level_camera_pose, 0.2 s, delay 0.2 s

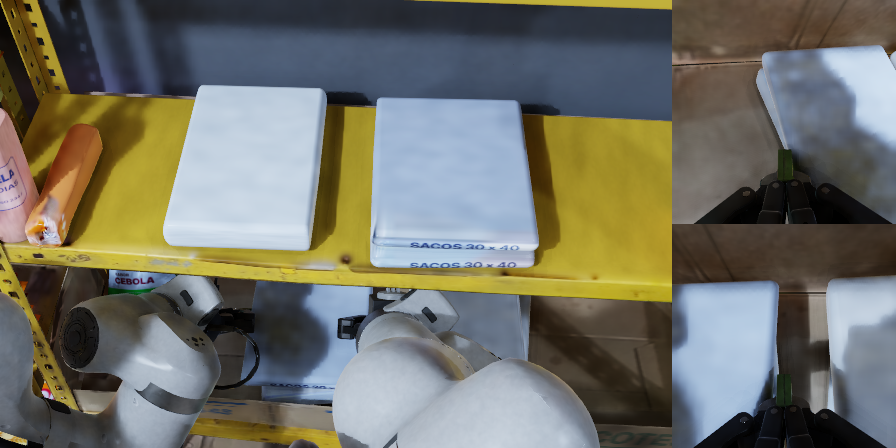R 45 1038 723, -6 72 69, 100 7 1, 0. L -151 1044 738, 43 70 57, 90 -30 -31, 0. Camera 1101, -1 75 66, 100 2 0
R511759431494572569600507501000 L462761434543570557590470469000

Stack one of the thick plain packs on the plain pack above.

R508752426492572569600509502000 L465753430546569556589469466000
